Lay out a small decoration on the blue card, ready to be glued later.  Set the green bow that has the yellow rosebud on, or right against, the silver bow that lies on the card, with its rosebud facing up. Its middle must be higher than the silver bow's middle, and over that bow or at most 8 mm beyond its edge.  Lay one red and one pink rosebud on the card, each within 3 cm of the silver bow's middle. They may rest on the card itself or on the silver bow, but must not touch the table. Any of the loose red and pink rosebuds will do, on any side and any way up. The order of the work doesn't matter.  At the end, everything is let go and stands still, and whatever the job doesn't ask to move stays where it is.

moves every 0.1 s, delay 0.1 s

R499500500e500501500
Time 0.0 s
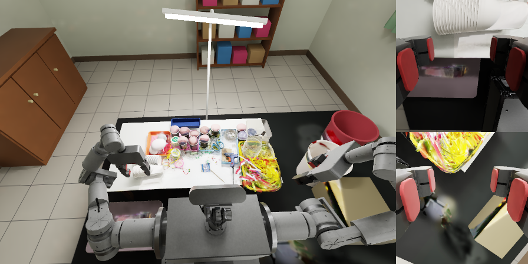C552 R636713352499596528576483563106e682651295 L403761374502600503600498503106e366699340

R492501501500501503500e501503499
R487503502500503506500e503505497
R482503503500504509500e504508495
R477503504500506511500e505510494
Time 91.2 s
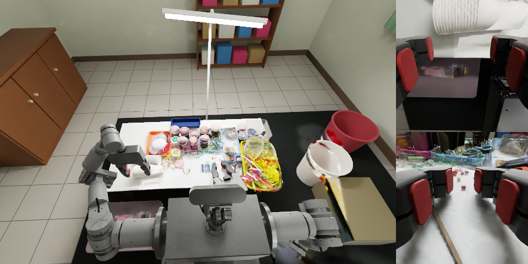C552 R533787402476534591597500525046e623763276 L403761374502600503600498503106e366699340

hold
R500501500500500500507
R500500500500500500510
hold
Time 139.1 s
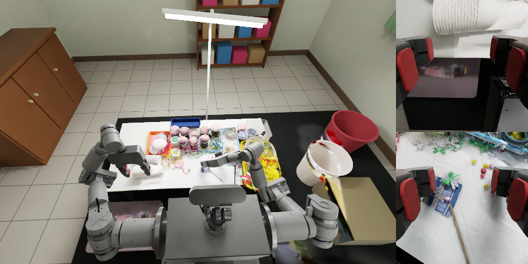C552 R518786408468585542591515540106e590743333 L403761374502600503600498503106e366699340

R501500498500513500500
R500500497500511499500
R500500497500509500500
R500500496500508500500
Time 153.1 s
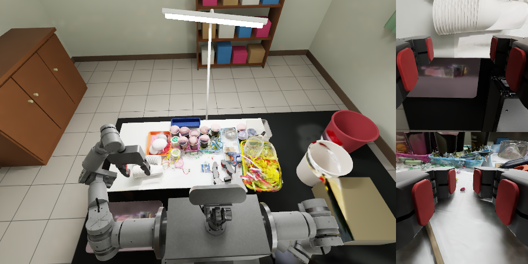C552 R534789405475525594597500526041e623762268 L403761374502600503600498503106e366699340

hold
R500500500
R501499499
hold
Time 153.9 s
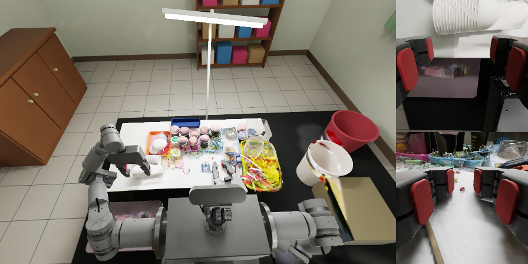C552 R534789404475525594597500526045e623762268 L403761374502600503600498503106e366699340

hold
hold
R500500500500500500505
hold
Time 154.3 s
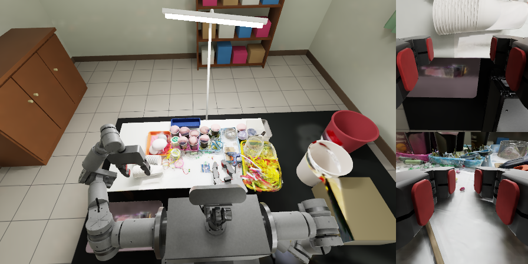C552 R534789404475525594597500526040e623762268 L403761374502600503600498503106e366699340

hold
R500500500500500500507
hold
hold
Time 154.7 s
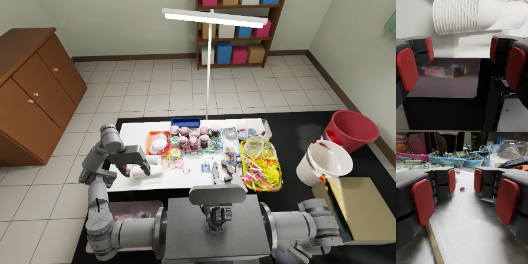C552 R534789404475525594597500526038e623762268 L403761374502600503600498503106e366699340

hold
R500500500500500500505
hold
hold
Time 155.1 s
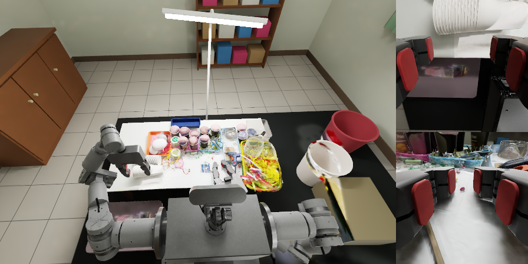C552 R534789404475525594597500526034e623762268 L403761374502600503600498503106e366699340

R500500500500500500506
R500501500500500500505
hold
hold
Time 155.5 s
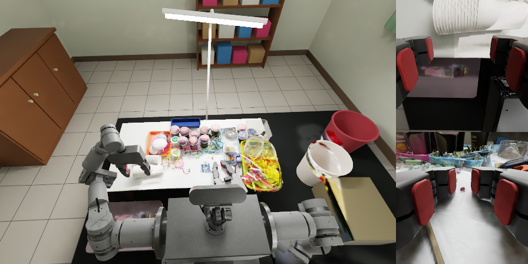C552 R534789404475525594597500526044e623762268 L403761374502600503600498503106e366699340

hold
hold
hold
hold
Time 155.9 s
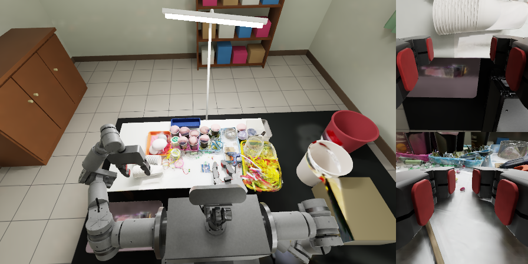C552 R534789404475525594597500526043e623762268 L403761374502600503600498503106e366699340

hold
hold
hold
hold
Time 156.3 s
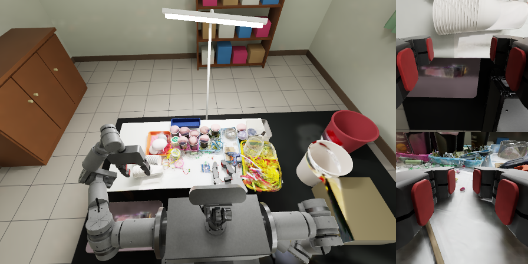C552 R534789404475525594597500526041e623762268 L403761374502600503600498503106e366699340

hold
hold
hold
hold
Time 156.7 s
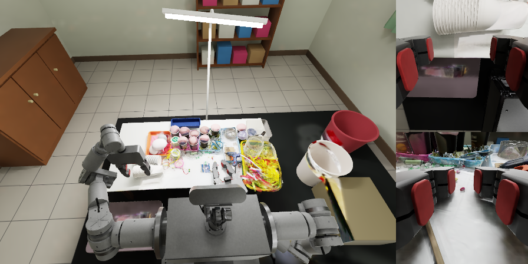C552 R534789404475525594597500526043e623762268 L403761374502600503600498503106e366699340

hold
hold
hold
hold
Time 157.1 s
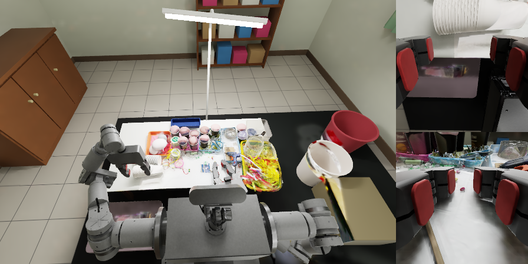C552 R534789404475525594597500526044e623762268 L403761374502600503600498503106e366699340

hold
hold
hold
hold
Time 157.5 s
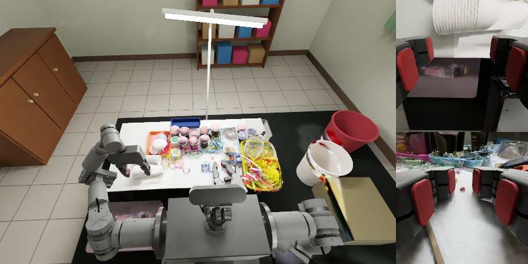C552 R534789404475525594597500526042e623762268 L403761374502600503600498503106e366699340

hold
hold
hold
hold
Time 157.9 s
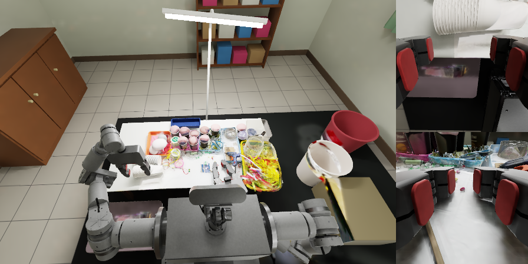C552 R534789404475525594597500526041e623762268 L403761374502600503600498503106e366699340

hold
hold
hold
hold
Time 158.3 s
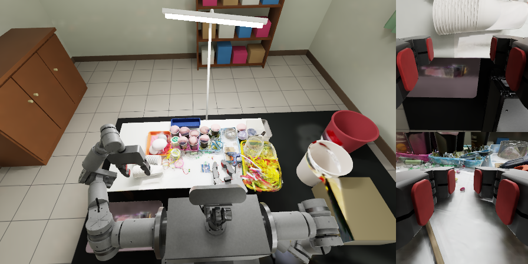C552 R534789404475525594597500526043e623762268 L403761374502600503600498503106e366699340

hold
hold
hold
hold
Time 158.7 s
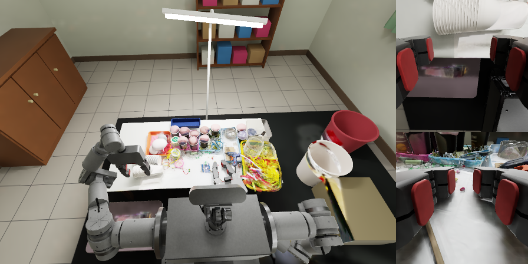C552 R534789404475525594597500526044e623762268 L403761374502600503600498503106e366699340

hold
R499500501
R499499502
R499500502
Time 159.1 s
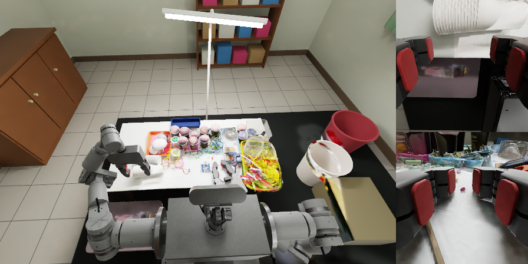C552 R534789405475525594597500526040e623762268 L403761374502600503600498503106e366699340

hold
hold
R500501500
hold
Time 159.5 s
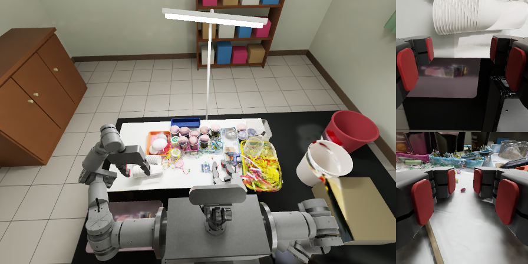C552 R534789405475525594597500526040e623762269 L403761374502600503600498503106e366699340

hold
hold
hold
hold
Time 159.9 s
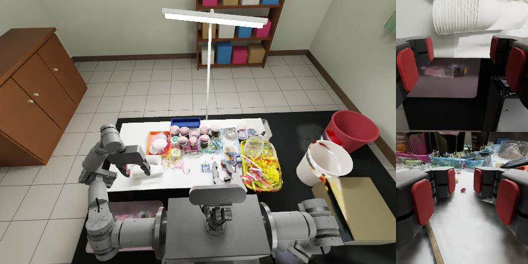C552 R534789405475525594597500526042e623762269 L403761374502600503600498503106e366699340

hold
hold
hold
hold
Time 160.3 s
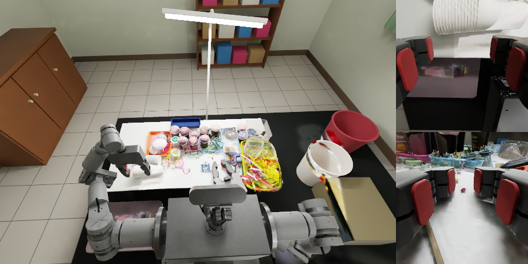C552 R534789405475525594597500526043e623762269 L403761374502600503600498503106e366699340

hold
hold
hold
hold
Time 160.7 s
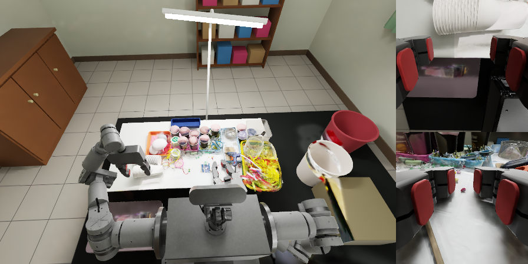C552 R534789405475525594597500526043e623762269 L403761374502600503600498503106e366699340

hold
hold
hold
hold
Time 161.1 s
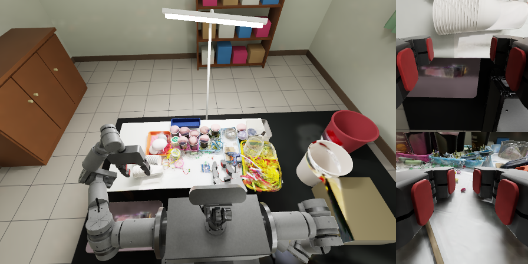C552 R534789405475525594597500526043e623762269 L403761374502600503600498503106e366699340

hold
hold
hold
hold
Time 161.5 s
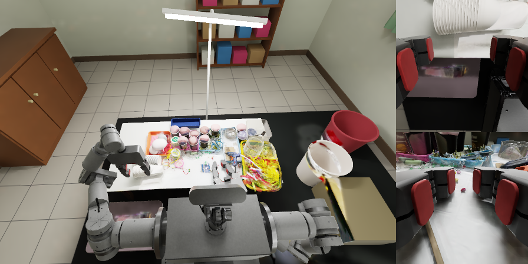C552 R534789405475525594597500526042e623762269 L403761374502600503600498503106e366699340

hold
hold
hold
hold
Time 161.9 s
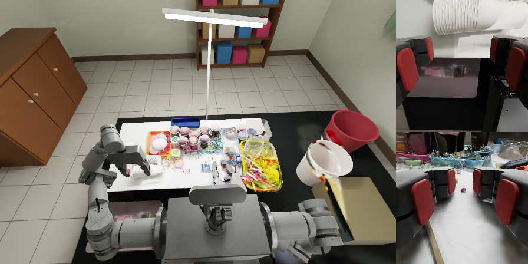C552 R534789405475525594597500526042e623762269 L403761374502600503600498503106e366699340

hold
hold
hold
hold
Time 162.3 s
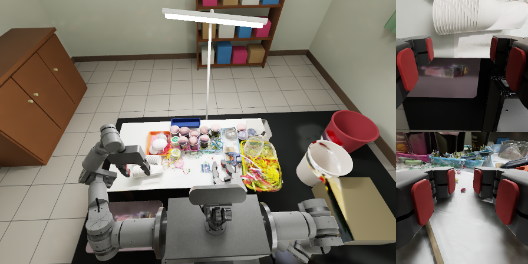C552 R534789405475525594597500526042e623762269 L403761374502600503600498503106e366699340

hold
hold
hold
hold
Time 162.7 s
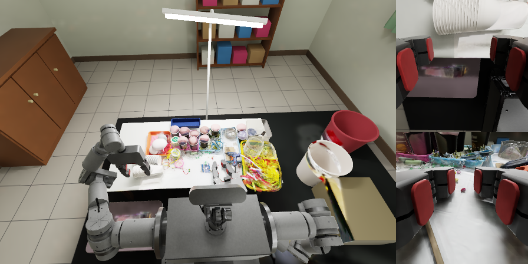C552 R534789405475525594597500526042e623762269 L403761374502600503600498503106e366699340

hold
hold
hold
hold
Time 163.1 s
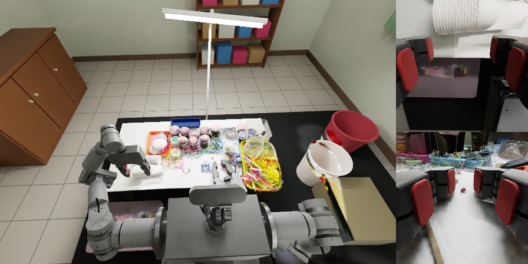C552 R534789405475525594597500526043e623762269 L403761374502600503600498503106e366699340

hold
hold
hold
hold
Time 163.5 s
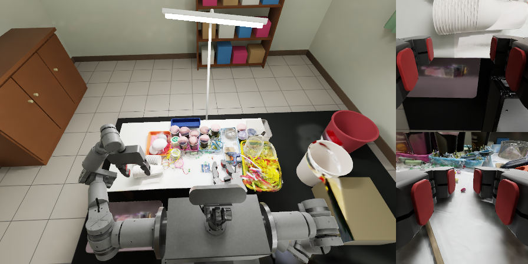C552 R534789405475525594597500526043e623762269 L403761374502600503600498503106e366699340

hold
hold
hold
hold
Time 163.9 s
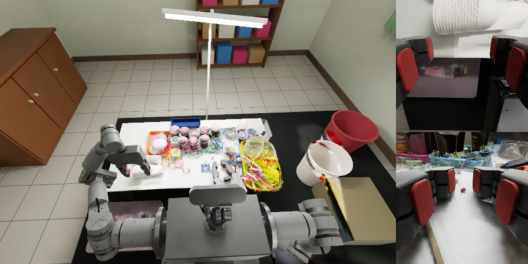C552 R534789405475525594597500526043e623762269 L403761374502600503600498503106e366699340

R500501500501500501461
R500501500501500501460
R499500501
R499501500
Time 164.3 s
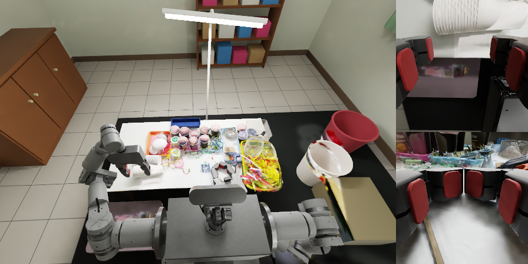C552 R534790405475524594597500526001e623762268 L403761374502600503600498503106e366699340

hold
hold
hold
hold
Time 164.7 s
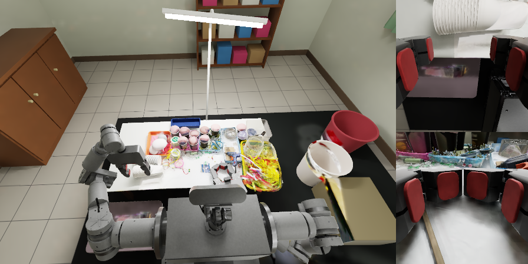C552 R534790405475524594597500526001e623762268 L403761374502600503600498503106e366699340

R500496500
R500493500
R500486501
R500481502
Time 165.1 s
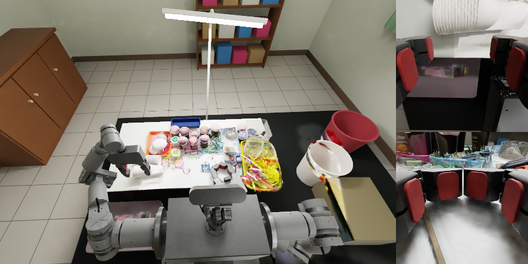C552 R534787405475524594597500526001e623762268 L403761374502600503600498503106e366699340

R499488502
R500498500
hold
hold
